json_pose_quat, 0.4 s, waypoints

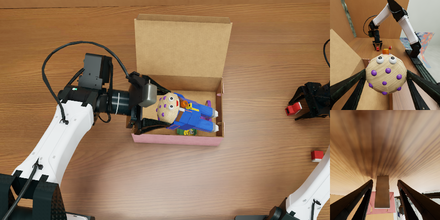R 340 -378 20, -10 48 -87, -98 -18 1, 50. L 281 30 224, -5 -96 -28, -100 4 4, 77. Camera 23 42 902, 35 -1 -94, -3 -100 0
{"right": {"position": [0.340, -0.378, 0.020], "rotation": [0.160, -0.741, 0.622, 0.199], "gripper": 0.050}, "left": {"position": [0.281, 0.030, 0.224], "rotation": [0.443, 0.563, -0.570, 0.403], "gripper": 0.077}}

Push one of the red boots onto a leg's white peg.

{"right": {"rotation": [0.161, -0.739, 0.623, 0.200], "gripper": 0.000}, "left": {"gripper": 0.036}}
